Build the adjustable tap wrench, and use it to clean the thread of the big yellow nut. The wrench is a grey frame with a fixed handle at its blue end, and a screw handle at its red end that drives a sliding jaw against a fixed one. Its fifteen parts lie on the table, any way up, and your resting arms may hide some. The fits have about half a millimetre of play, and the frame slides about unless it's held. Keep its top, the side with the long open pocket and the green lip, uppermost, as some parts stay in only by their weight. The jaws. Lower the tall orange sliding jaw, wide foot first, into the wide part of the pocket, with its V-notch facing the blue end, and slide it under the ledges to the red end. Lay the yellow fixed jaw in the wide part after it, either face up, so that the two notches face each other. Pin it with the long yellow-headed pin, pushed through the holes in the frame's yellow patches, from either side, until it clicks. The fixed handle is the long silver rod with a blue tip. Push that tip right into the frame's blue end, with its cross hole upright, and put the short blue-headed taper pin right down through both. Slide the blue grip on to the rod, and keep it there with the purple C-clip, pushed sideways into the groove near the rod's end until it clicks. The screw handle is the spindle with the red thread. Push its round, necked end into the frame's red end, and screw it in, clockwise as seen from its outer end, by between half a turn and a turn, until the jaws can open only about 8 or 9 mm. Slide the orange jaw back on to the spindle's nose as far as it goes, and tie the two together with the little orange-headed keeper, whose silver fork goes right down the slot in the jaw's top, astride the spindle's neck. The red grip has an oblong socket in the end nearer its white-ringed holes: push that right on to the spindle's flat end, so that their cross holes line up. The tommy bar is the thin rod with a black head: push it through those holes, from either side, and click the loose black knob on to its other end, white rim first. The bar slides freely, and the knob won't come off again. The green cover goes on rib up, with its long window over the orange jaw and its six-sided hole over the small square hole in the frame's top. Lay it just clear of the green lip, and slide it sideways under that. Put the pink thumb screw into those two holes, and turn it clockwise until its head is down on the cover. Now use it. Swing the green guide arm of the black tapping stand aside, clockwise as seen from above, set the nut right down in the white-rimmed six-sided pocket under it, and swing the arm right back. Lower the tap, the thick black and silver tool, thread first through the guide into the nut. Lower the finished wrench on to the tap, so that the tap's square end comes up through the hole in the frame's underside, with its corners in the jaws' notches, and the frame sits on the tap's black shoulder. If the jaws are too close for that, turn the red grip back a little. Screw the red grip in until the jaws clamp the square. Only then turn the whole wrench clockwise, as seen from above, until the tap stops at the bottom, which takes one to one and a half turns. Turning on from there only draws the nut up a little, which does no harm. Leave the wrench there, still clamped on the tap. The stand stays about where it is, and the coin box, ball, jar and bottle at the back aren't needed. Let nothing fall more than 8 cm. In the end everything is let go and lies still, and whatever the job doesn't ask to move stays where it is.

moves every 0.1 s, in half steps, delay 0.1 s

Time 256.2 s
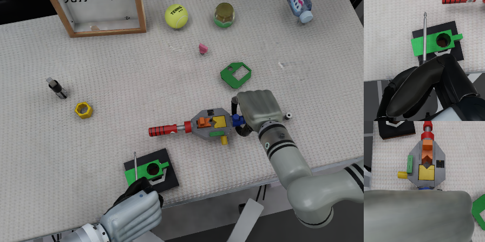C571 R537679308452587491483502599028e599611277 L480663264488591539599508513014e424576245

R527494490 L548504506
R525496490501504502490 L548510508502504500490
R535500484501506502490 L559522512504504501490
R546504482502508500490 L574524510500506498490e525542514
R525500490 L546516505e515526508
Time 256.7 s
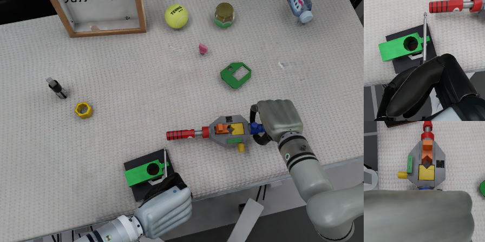C571 R548680303452588493489501599028e606612274 L495666267490591541599507508014e430582250

R518506494503504503490 L540524506502502500490
R521514491503506503490 L549540510506502501490
R528520488501508502490 L562546507504504499490
R512510493 L540528504
R500508500 L530534503502502500490
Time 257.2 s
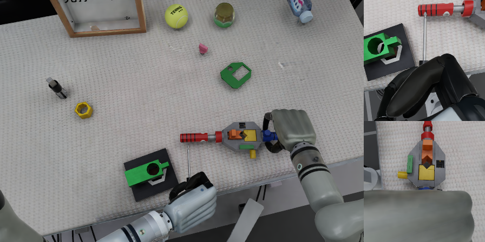C571 R555685300452588497495501600028e609614269 L507673269491589545600507505014e436593252

R491510502 L527546509
R494512501501500502490 L528546505501502502490
R491508502 L524536504504500501490
R491502502 L516522500
R491500502 L510520500
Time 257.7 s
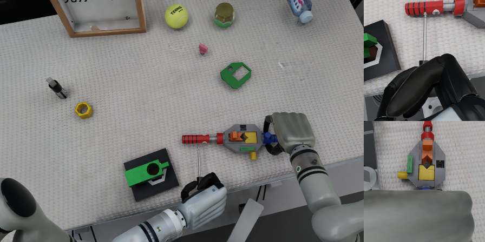C571 R556688300452588497496501600028e609616268 L513683271490587547600509504014e441601251

R491500502 L507520504502500500490
R491498502 L506520501
R491498502 L507516498
R491500502 L504514499
R492500500 L504516499500502502490
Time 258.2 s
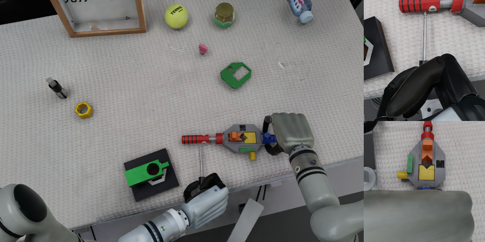C571 R556689300451587497496501600028e609616268 L514687272490587549599509505014e443605250

R494500501 L502516499
R494502501 L505514497
R494500499 L503508497
R494500499 L501504496e494508492
R494500499 Le494506492
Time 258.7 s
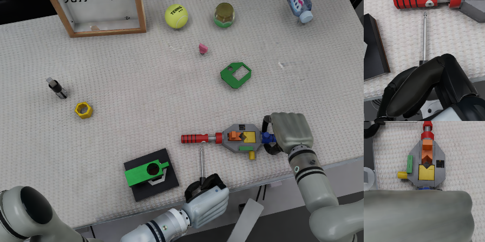C571 R556690300451587498496500600028e609617267 L515690272490587549599510504014e444607249

R494500499
R496500499
R496500499
hold
hold
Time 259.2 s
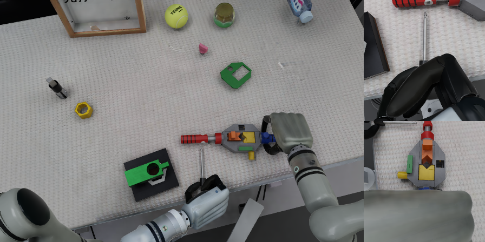C571 R555690300451587498496500600028e609617267 L515690272490587548599510504014e444607249

hold
L502498507502498500490
L505498512
L509498513500498498490
L509500506
L504500501
hold
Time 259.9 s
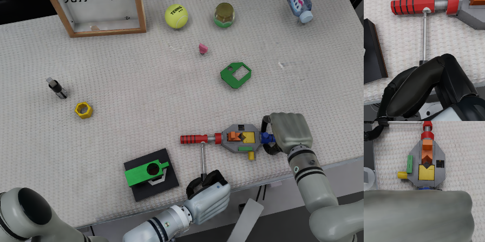C571 R555690300451587498495500600028e609617267 L516690274489586550599509505014e444607249

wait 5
L501502504
L502502511
L500500508
L500498510
L499500514
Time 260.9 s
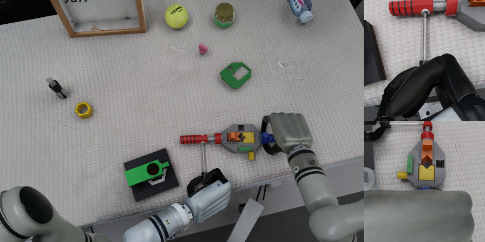C571 R555690300451587498495500600028e609617267 L516690275490587549599509505014e445607249

L499498512
L499498506
Le491502494
Le491504494
hold
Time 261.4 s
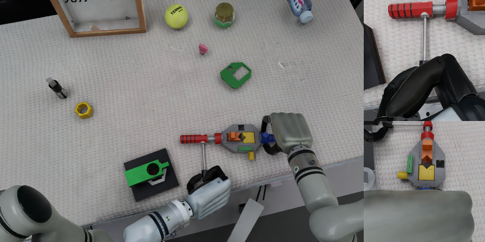C571 R555690300451587498495500600028e609617267 L516690277490587549599509505014e444606249

hold
hold
hold
hold
hold
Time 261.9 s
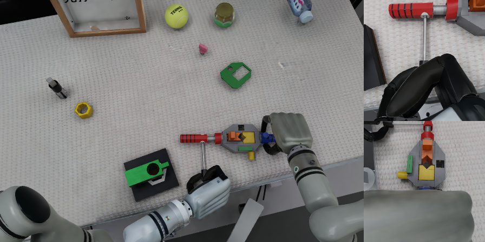C571 R555690300451587498495500600028e609617267 L516690277489586549599509505014e444606249

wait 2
L500500510
L500500518
L498500524
L498500524
L498500524
L498500524
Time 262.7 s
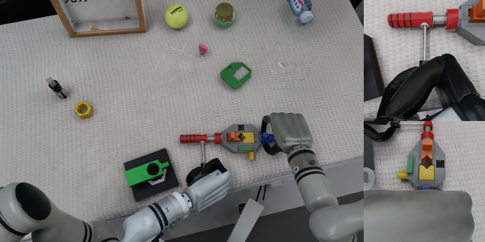C571 R555690300451587498495500600028e609617267 L516690281490586549599509505014e445605250

L497500522
L498500518
L498500516
L498500516
L498500516
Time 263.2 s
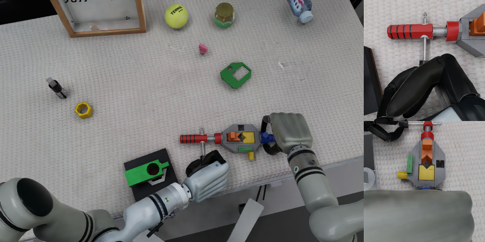C571 R555690300451587498495500600028e609617267 L515690286490586549599509505014e446604252

L498500516
L497500512
L499500506
hold
hold
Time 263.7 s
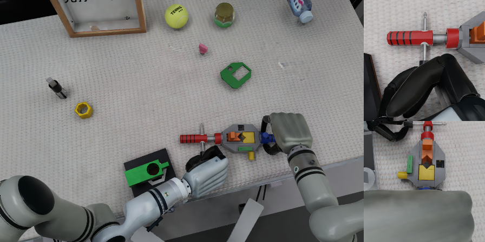C571 R555690300451587498495500600028e609617267 L515690288490586549599509505014e446603252

hold
R500498500500500500514
R500498500500500500509
R502496500500500500522
R503494503500500498517
R514474503500500498509
R526452504
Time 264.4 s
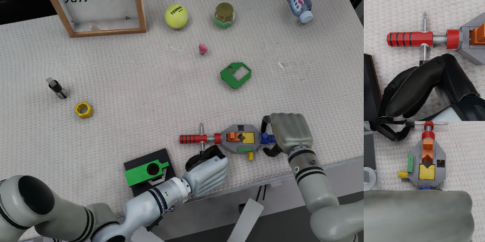C571 R555688300451587496495501600040e610614268 L515690289489586549599509505014e446603253

R544442521502498511496
R553440536500494518500
R556464549500492516493
R542486547499492514493
R536498540500494508500
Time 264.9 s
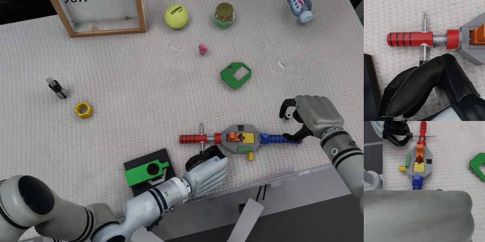C571 R565677307440580494491501600038e624596269 L515690289489586549599509505014e446603253

R526498535500494508500
R515498522501496504500
R512504517501496504500
R505510514500496508500
R511512515501496504500
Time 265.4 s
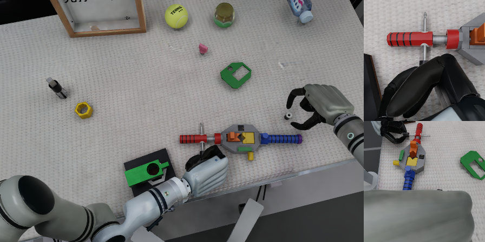C571 R570678313434575491487502599036e628588268 L515690289489586549599509505014e446603253

R506510510501496504500
R506508510501498504500
R506508510501498506500
R506508510499498506500
R504508507
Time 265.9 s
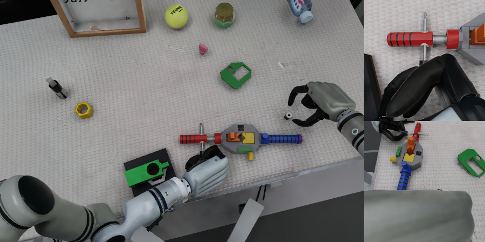C571 R572681316431571489486501599036e629589266 L515690289489586549599509505014e446603253

R501502506
R499498504
hold
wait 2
R498518501504500501500
R497540503
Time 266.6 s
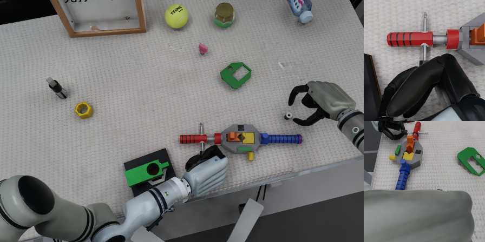C571 R573682317430571489485501599036e629590266 L515690289489586549599509505014e446603253

R497546497
R499538498
R499524498500500500482
R497512497500500500482
R496504499500500500480
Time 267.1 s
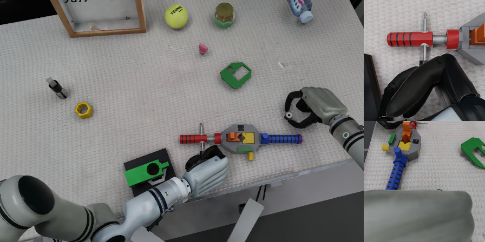C571 R572690317430571490486500599019e627598265 L515690289489586549599509505014e446603253

R500502500500500500486
R502500500500500500491
R500500500500500500491
R500500500500500500491
R500490500
R500480500
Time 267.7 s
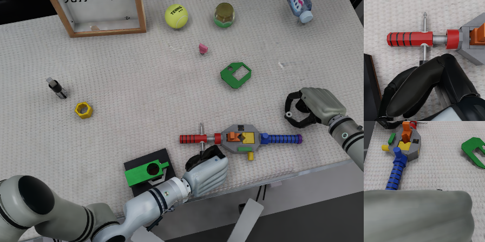C571 R572690317430571490485500599014e627597265 L515690289489586549599509505014e446603253

R500464502
R501454502
R503470505
R503490503
hold
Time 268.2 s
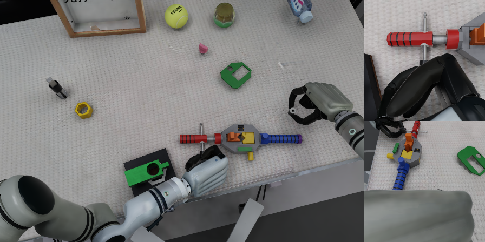C571 R572683317430571489485500599014e628592266 L515690289489586549599509505014e446603253

hold
hold
R501498502508496485491
R501500502513490472491
R493498502515490473491
R495500503515490471491
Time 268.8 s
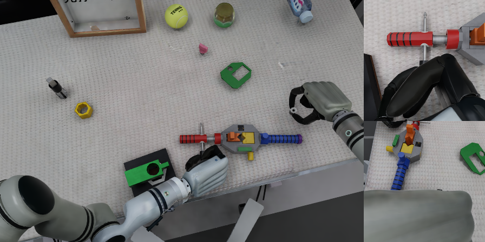C571 R573683317441580491480496598014e627592267 L515690289489586549599509505014e446603253

R497500505515490471491
R498498508515490471491
R498500508515490471491
R496500507515490473491
R496500509515490471491
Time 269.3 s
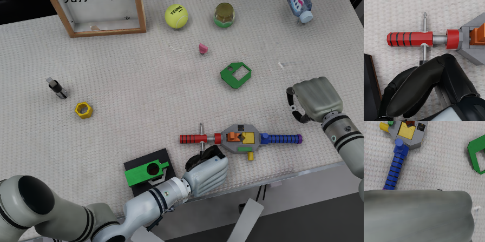C571 R573683319468595500468489594014e622596271 L515690289489586549599509505014e446603253

R499500512516490469491
R500502510515490471491
R502502511515490471491
R499502512515490471491
R497502512515490471491
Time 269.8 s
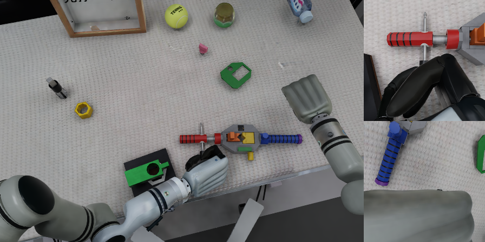C571 R574683322496599513455487589014e615602274 L515690289489586549599509505014e446603253

R500504510516490469491
R500504510516490469491
R498504510515490471491
R498504510515490471491
R498506508514490468491
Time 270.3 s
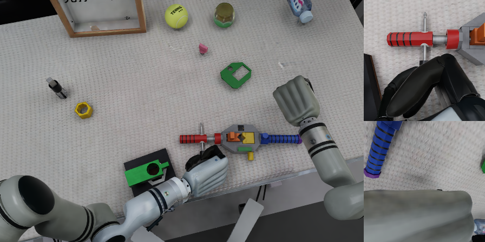C571 R574684325523593528444489582014e607608275 L515690289489586549599509505014e446603253

R499506506514488468491
R497508505515488471491
R497508505516488469491
R496508501516488469491
R496508501515488471491
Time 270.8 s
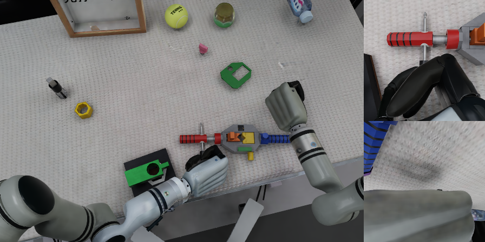C571 R575685327545578544434497575014e601614274 L515690289489586549599509505014e446603253

R494506499508494483491
R497502497
hold
hold
hold
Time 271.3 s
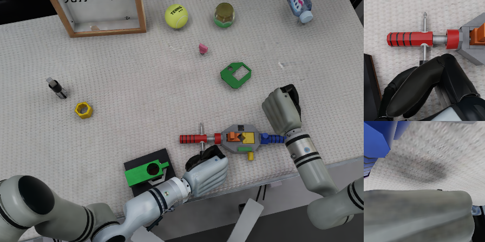C571 R574686327551570549431500572014e598618272 L515690289489586549599509505014e446603253

R500512500
R500526500
R500528498
R499522498
R498512500500500500514
R497506497500500502508
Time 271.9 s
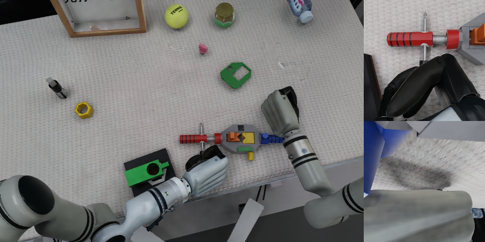C571 R574691328552570549431500572014e596621270 L515690289489586549599509505014e446603253

hold
hold
hold
hold
R499500498500500500514
R497498497500500500514
